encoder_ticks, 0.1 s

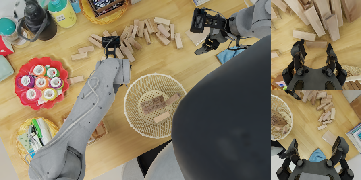R joints 31 2 -45 -122 -19 -11 37, 359 -281 172, 39 41 -82, 72 -69 0, 119. L joints 33 -78 -12 -72 31 29 -56, 455 -1 17, 30 -16 -94, -47 -88 0, 71. Camera 185 83 946, 16 -10 -98, -52 -85 0
2405,2069,1531,654,1836,1920,2472,119,2418,1165,1911,1230,2406,2375,1417,71

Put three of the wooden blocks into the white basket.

2405,2069,1531,654,1836,1920,2472,120,2419,1166,1912,1228,2407,2378,1416,44
